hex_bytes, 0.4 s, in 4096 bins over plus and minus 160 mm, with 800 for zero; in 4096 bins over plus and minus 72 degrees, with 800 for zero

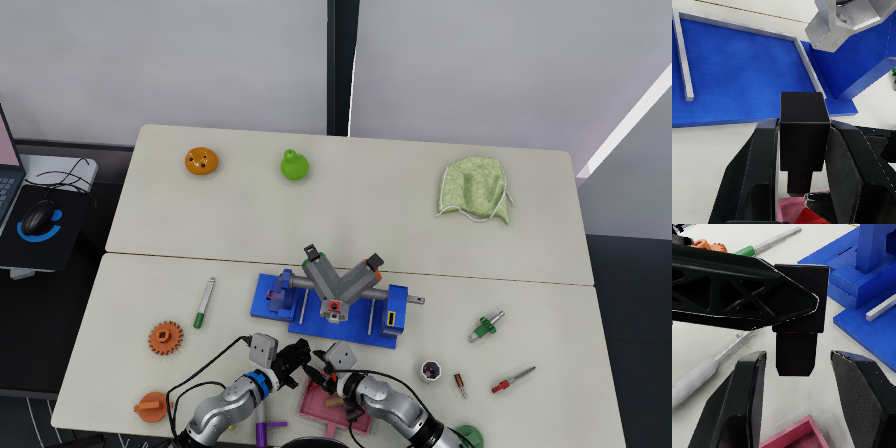R -49 1027 226, -77 37 52, 62 26 74, 34. L -70 1007 244, 64 39 66, 75 -49 -45, 20. Camera 1109, 0 88 47, 100 0 0

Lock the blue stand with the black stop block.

80C7FF769800800800931800805800800800800FFF
